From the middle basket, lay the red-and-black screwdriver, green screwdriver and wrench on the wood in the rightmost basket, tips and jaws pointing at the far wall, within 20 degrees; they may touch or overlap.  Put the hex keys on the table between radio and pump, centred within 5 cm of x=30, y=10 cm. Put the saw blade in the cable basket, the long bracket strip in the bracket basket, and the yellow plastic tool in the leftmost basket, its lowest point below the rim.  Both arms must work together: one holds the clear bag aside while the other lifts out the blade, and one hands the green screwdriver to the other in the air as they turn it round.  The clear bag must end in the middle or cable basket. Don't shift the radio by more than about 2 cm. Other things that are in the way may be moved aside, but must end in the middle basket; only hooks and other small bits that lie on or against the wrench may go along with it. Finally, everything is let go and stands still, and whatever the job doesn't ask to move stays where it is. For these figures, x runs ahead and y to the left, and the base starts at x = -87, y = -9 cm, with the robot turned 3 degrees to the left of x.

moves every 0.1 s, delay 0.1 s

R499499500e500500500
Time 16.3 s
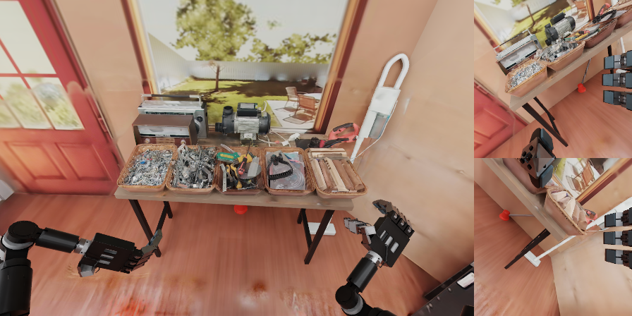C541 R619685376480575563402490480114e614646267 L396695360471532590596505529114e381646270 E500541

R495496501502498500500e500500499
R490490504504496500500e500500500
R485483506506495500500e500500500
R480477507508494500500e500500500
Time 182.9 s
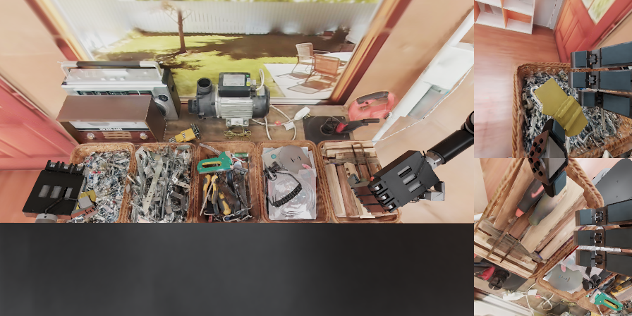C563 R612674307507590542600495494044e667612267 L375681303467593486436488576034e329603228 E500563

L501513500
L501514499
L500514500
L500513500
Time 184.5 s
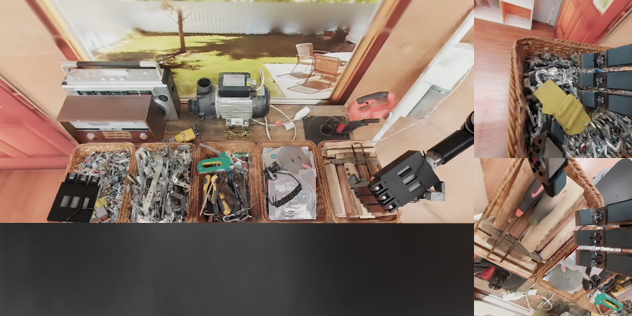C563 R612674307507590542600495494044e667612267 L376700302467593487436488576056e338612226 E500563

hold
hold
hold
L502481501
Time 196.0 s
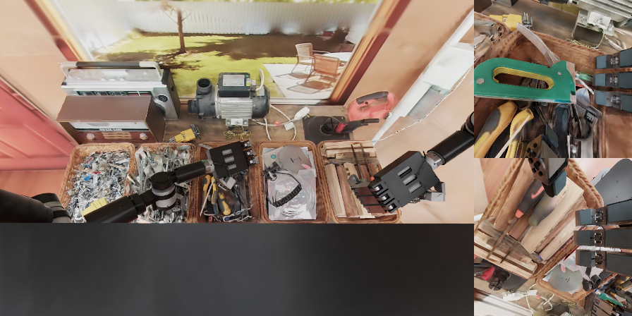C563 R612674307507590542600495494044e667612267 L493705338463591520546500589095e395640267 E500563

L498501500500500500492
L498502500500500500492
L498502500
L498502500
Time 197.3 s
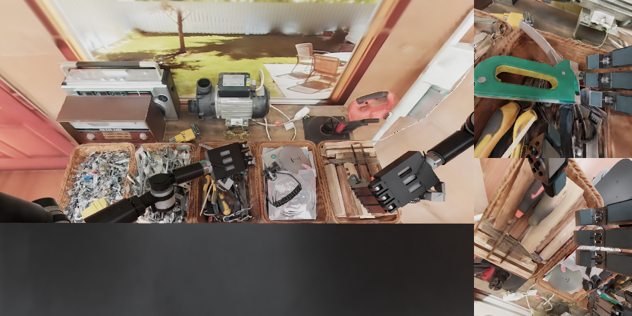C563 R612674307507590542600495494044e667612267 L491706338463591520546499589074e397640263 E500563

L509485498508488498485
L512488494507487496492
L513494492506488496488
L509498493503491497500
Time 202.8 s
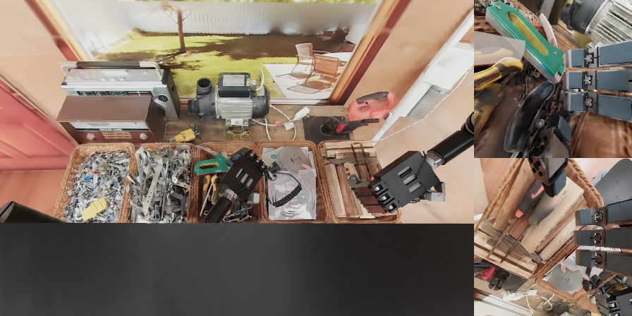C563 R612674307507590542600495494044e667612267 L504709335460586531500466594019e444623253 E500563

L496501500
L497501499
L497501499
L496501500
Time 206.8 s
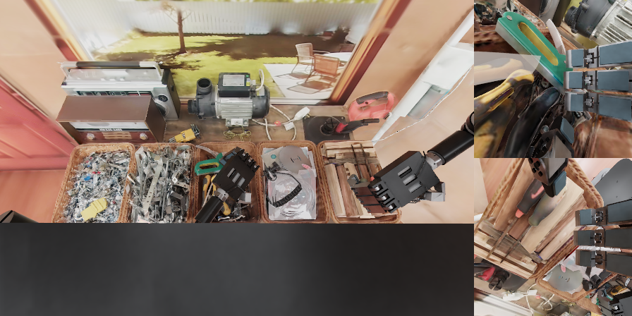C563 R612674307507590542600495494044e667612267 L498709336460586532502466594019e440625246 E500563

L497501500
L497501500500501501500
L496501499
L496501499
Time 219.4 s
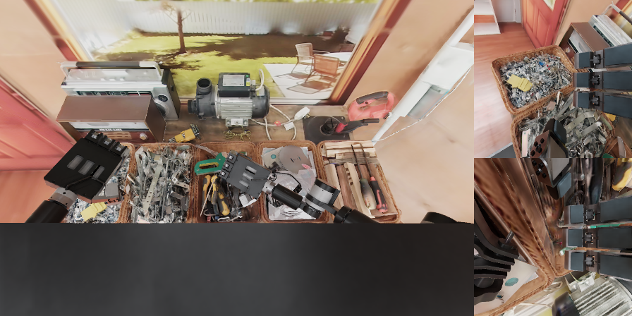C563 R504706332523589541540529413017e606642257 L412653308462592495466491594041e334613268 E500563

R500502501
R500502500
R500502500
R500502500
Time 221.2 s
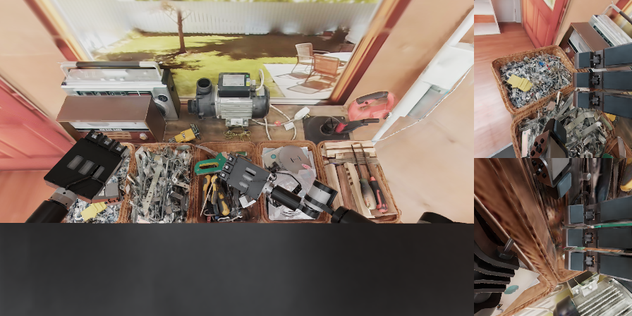C563 R504709333523588541540530413017e604642257 L412653308462592495466491594041e334613268 E500563

R500502501
R499502500
R500502500
R500502500
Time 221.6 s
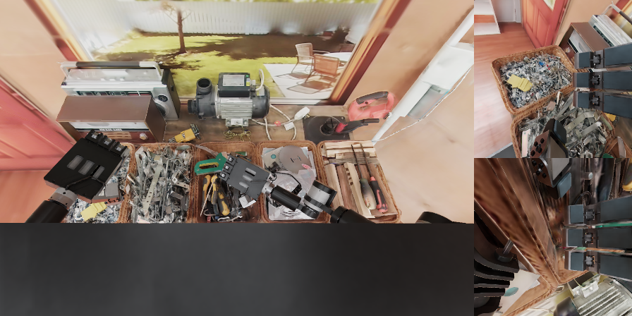C563 R504710333523588541540530413017e603642257 L412653308462592495466491594041e334613268 E500563

R500502501
R500502500
R499502500
R499502500
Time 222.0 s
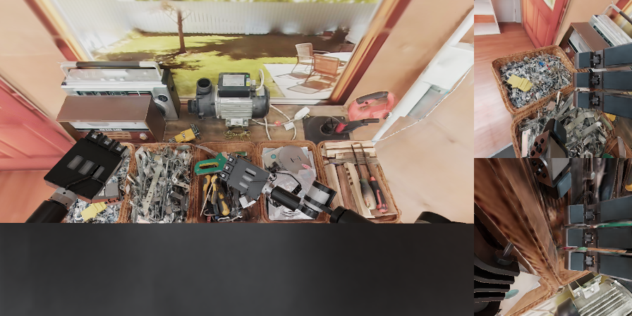C563 R504711333523588541540530413017e603642258 L412653308462592495466491594041e334613268 E500563

hold
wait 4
R499500500
R498499500
R498499500500500499500
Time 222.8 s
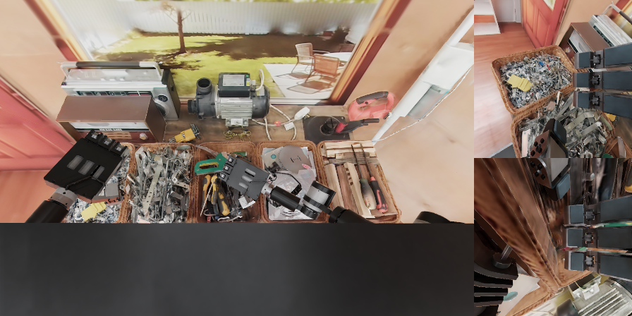C563 R503711333522589541540530413017e602642258 L412653308462592495466491594041e334613268 E500563

hold
R498500500
R497500500
R498499500
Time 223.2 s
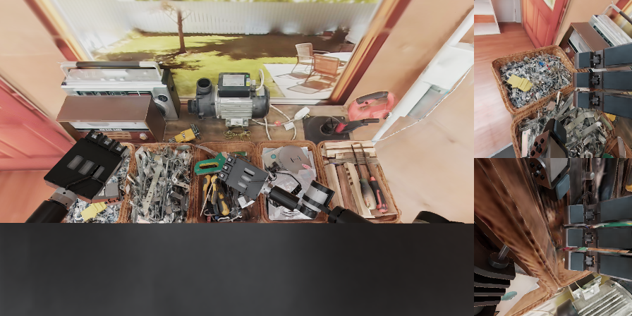C563 R503711333523588540540529413017e602642258 L412653308462592495466491594041e334613268 E500563

R498499500
R497500500
R497500500
R498499500
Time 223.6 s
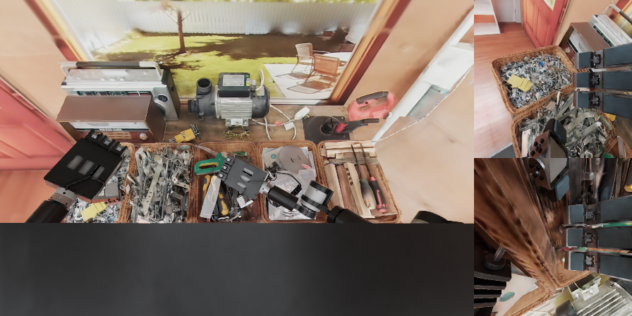C563 R502711333524588541540529413017e601642258 L412653308462592495466491594041e334613268 E500563

R498499499
R497500500
R497500500
R498499500
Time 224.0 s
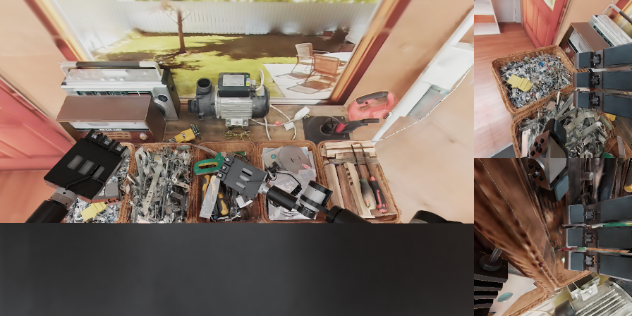C563 R501711333524588541540529413017e600642258 L412653308462592495466491594041e334613268 E500563

hold
hold
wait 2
R499499499
R499498499
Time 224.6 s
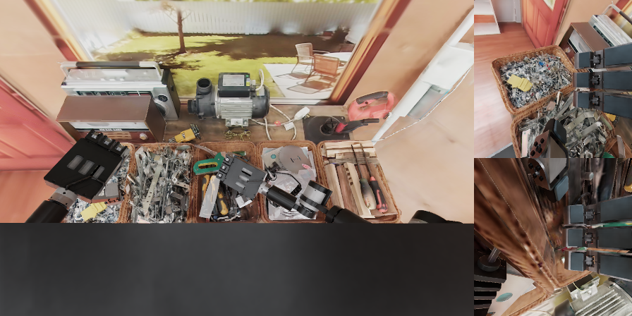C563 R501711333524588541540529413017e600642258 L412653308462592495466491594041e334613268 E500563

R499497500
R499496500
R499496500
R498496499
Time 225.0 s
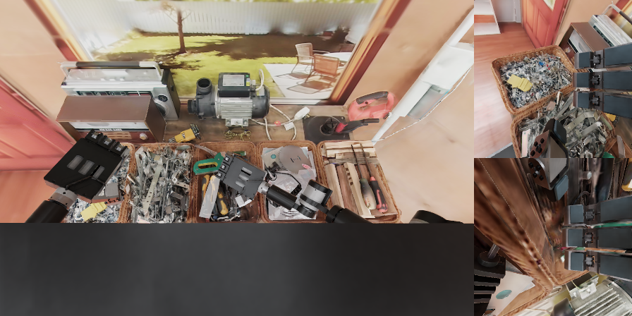C563 R501710334524588541540529413017e601642258 L412653308462592495466491594041e334613268 E500563

R498496499
R498496499
R499496500
R499496500
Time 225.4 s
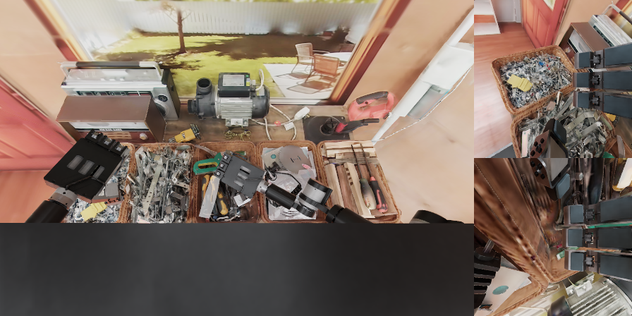C563 R500707334523588541540530413017e601642258 L412653308462592495466491594041e334613268 E500563

hold
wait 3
R501501500
R502501501
R502501501
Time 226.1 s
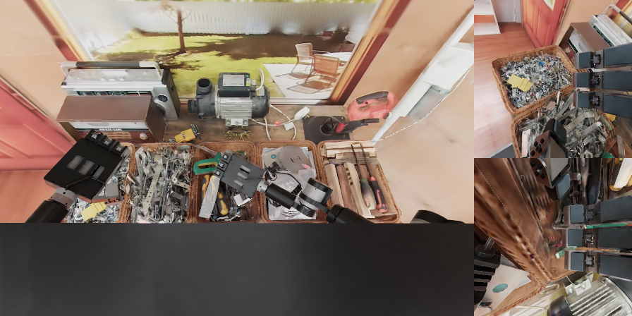C563 R500707334523588541540530413017e601642258 L412653308462592495466491594041e334613268 E500563

R502500501499500500500
R502500501
R502501501
R502500501
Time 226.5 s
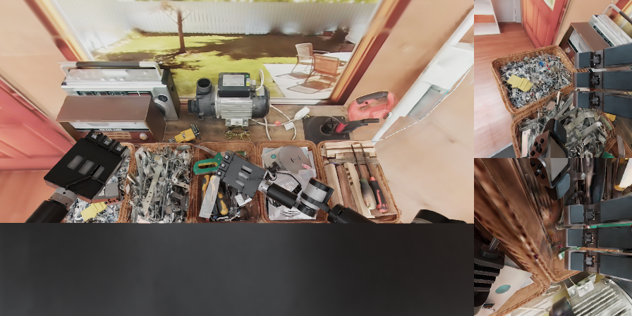C563 R501708334524589540540528413017e602642259 L412653308462592495466491594041e334613268 E500563

R502500501499500500500
R502501501
R502501501
R501501501
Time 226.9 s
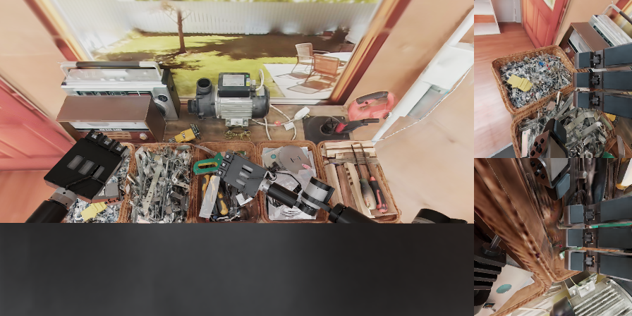C563 R501708334524589539540528413017e603642259 L412653308462592495466491594041e334613268 E500563

R501501501499500500500
R502501501
R502501501
R502501500
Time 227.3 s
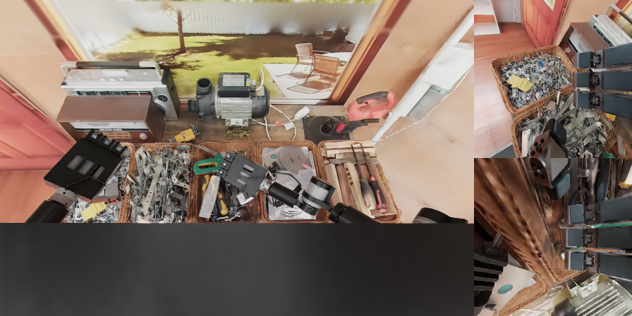C563 R502708334524589539540527413017e604642260 L412653308462592495466491594041e334613268 E500563

R502501501499500500500
hold
R501501501
R501501500
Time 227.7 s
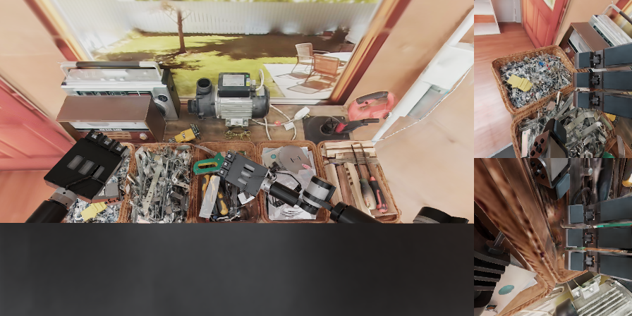C563 R503709334524590538540526412017e604642260 L412653308462592495466491594041e334613268 E500563

R501502500
R501502501
R501502501499500500500
hold
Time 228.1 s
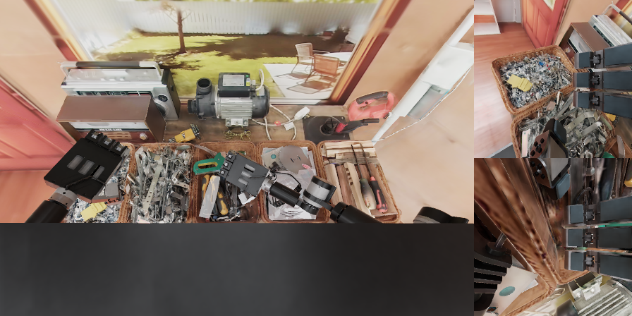C563 R503709335523590538540526412017e604642260 L412653308462592495466491594041e334613268 E500563

R501501500
R500502500
R500502500
R500502500
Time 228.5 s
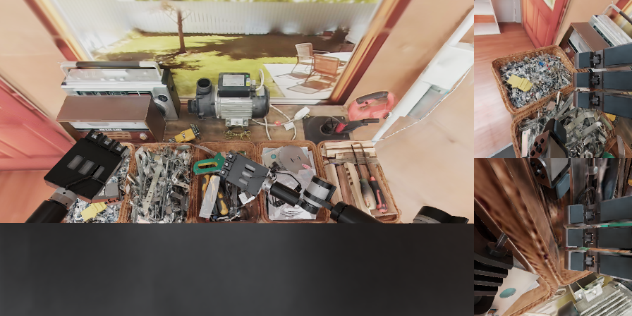C563 R504710335524590537541525412017e604642260 L412653308462592495466491594041e334613268 E500563

hold
R499502500
hold
R500501500
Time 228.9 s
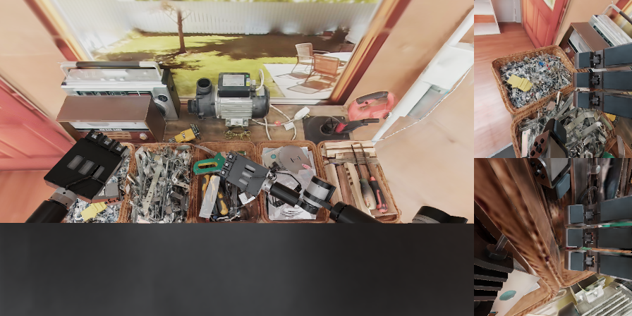C563 R504711335524590537541525412017e604642261 L412653308462592495466491594041e334613268 E500563

hold
R500501500
R499502500
R500500500
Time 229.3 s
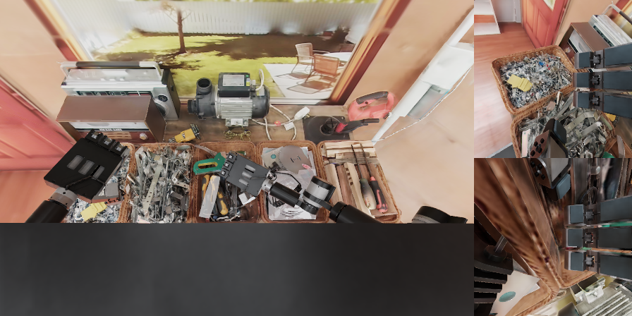C563 R504712334523590537541526412016e603642261 L412653308462592495466491594041e334613268 E500563

R500500500
hold
R500499500
hold
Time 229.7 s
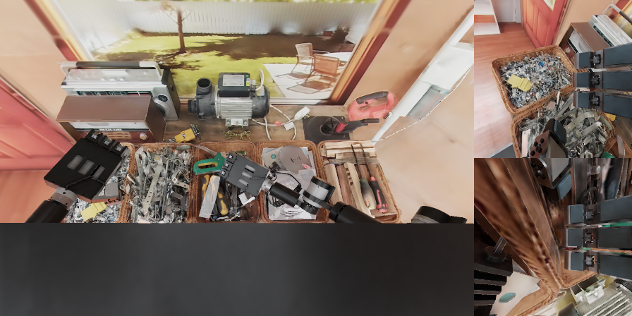C563 R504712335523590537540526412016e603642261 L412653308462592495466491594041e334613268 E500563

hold
hold
R498500500500499500500
R497500501500498500500
R498500501
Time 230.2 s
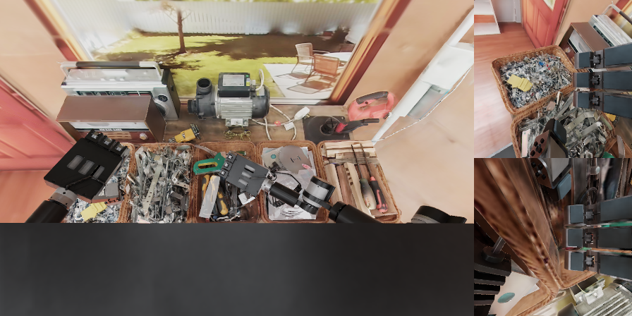C563 R503711335523590537541526412016e603642261 L412653308462592495466491594041e334613268 E500563

R498500501500499500500
R498500501500498500500
R498499501
R498499501500499500500
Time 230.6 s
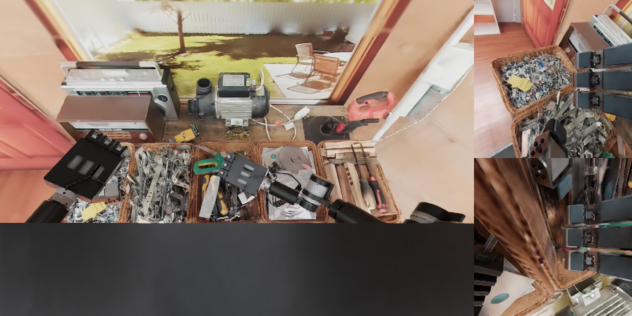C563 R502711335522590538543526413016e603642263 L412653308462592495466491594041e334613268 E500563

R498500501499498500500
R497500501
hold
R499500501500499500500
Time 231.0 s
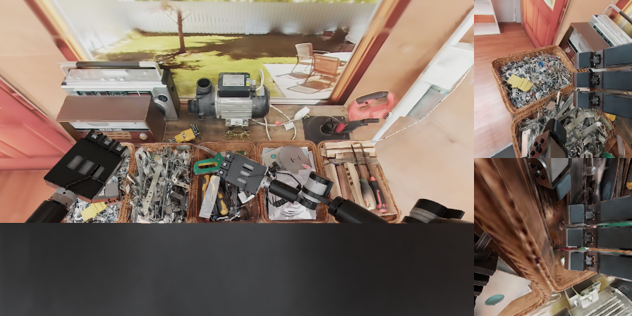C563 R502711335521590537545525414016e603642265 L412653308462592495466491594041e334613268 E500563

R498500501500498500500
R498500501
hold
R498499501500499501500
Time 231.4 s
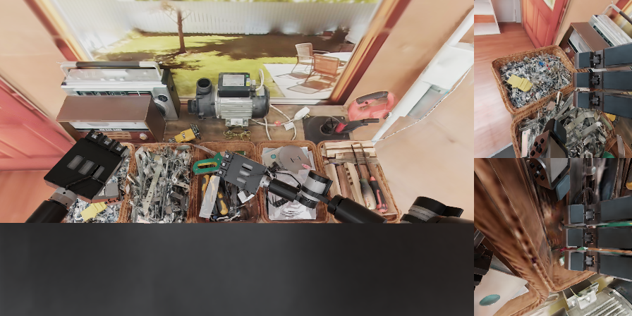C563 R501712336521590538546525415016e603642266 L412653308462592495466491594041e334613268 E500563

R498499501500498501500
R497500501
R498500501
hold
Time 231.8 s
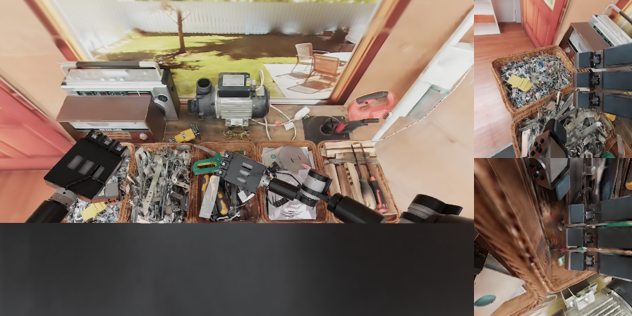C563 R500712336520590538547525416016e603642267 L412653308462592495466491594041e334613268 E500563

hold
hold
hold
R498499499
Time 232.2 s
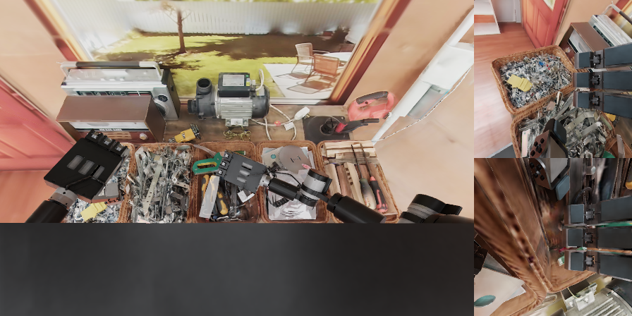C563 R500712336520590538547525416016e603642267 L412653308462592495466491594041e334613268 E500563

R498499499
R498500500
R498500500
R497499500
R497499500
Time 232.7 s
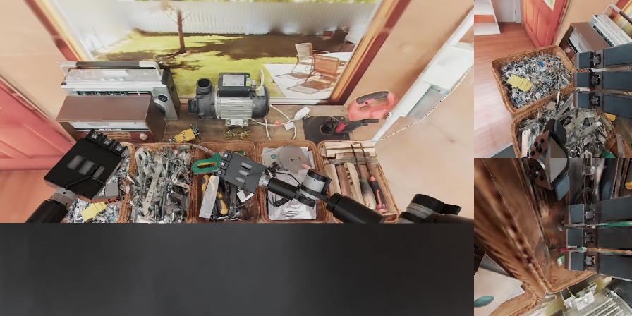C563 R500712336520590538547525416016e602642267 L412653308462592495466491594041e334613268 E500563

hold
hold
hold
hold
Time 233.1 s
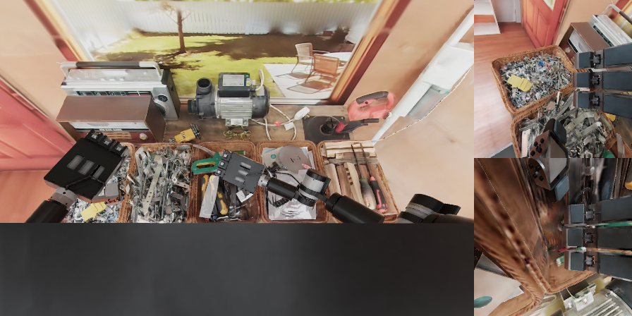C563 R499712336520590538547525416016e602642267 L412653308462592495466491594041e334613268 E500563

hold
R499498500
R498497500
R499498500
R499498500
R499497499
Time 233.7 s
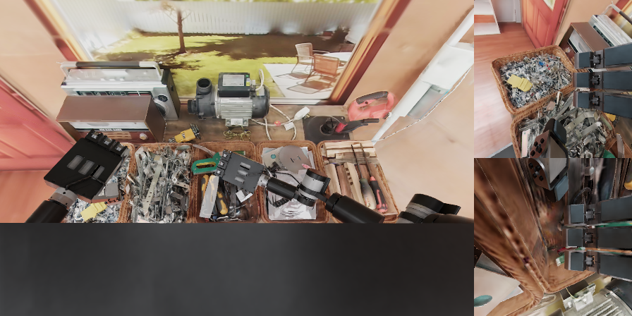C563 R499711336521590538547525416016e602642267 L412653308462592495466491594041e334613268 E500563

R499498500
hold
hold
hold
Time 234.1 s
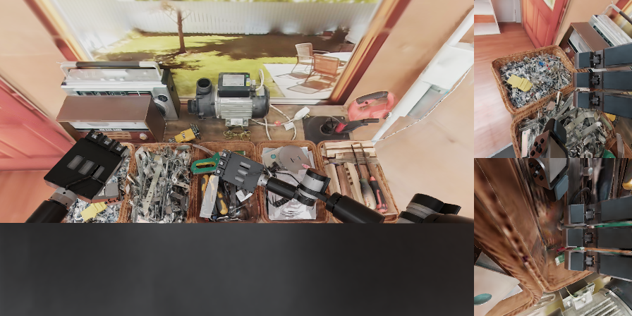C563 R499711336521590538547525415017e602642267 L412653308462592495466491594041e334613268 E500563

hold
R499499499
R499498499
R499498500
R499498501
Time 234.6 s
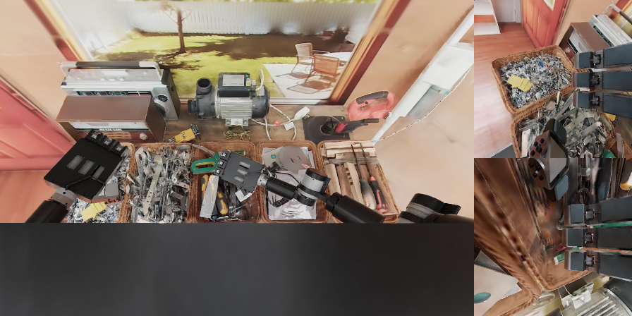C563 R499710336520590538547525416017e602642267 L412653308462592495466491594041e334613268 E500563

R499498500
R499498500
hold
hold
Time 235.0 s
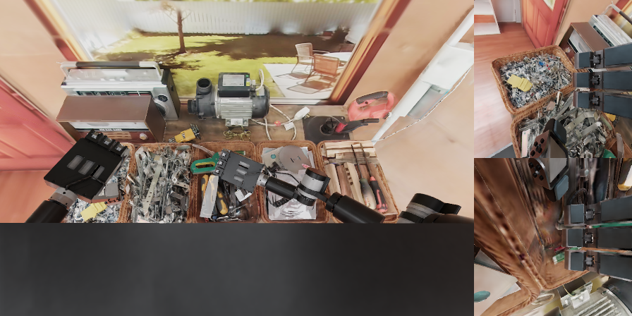C563 R498709336521590538547525416017e603642268 L412653308462592495466491594041e334613268 E500563

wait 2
R505500500
R510499501
R507499501
R506501504501502498500
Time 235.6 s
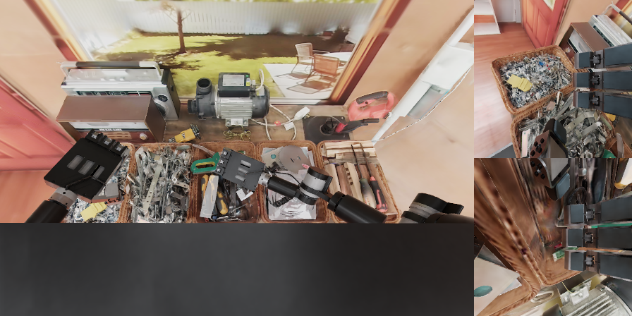C563 R499708337519590538547526416017e604642268 L412653308462592495466491594041e334613268 E500563

R506501507501503498500
R505501508
R504500507501502499500
R503500504
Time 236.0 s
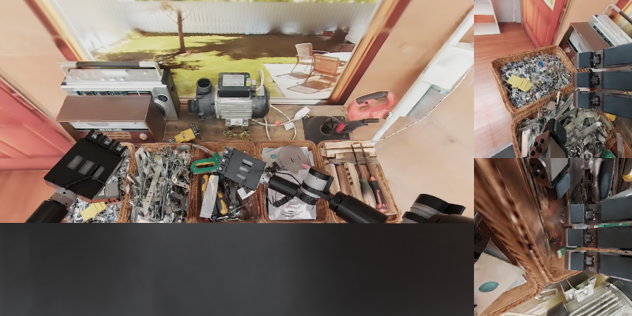C563 R501708339522590538545525415017e605642267 L412653308462592495466491594041e334613268 E500563

R502500505
R503500505500501499500
R503500505
R502501506501501499500
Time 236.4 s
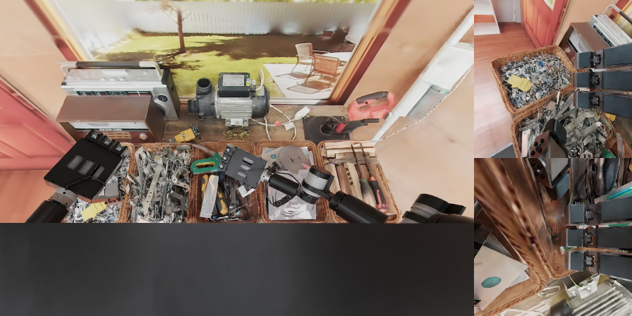C563 R503709340524589538544525414017e605642268 L412653308462592495466491594041e334613268 E500563

R502501506
R502500504501501500500
R502500504
R502500504500501500500
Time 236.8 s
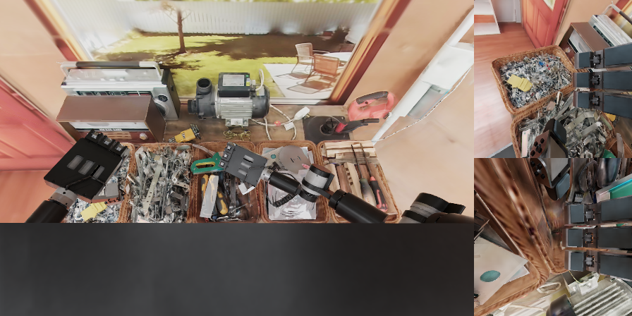C563 R503708343525589539543526414017e604642268 L412653308462592495466491594041e334613268 E500563

R502500503
R501500502
R500500502500501499500
R500500503
